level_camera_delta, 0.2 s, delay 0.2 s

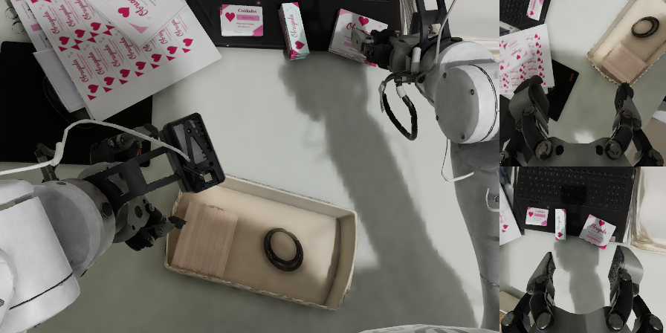R 307 685 365, -15 73 66, 98 2 20, 79. L 12 654 145, 46 78 43, 44 23 -87, 93. Camera 854, 17 96 24, 98 -18 0

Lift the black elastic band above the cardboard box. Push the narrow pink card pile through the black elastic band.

R463507515493499498482 L565508482496533515489
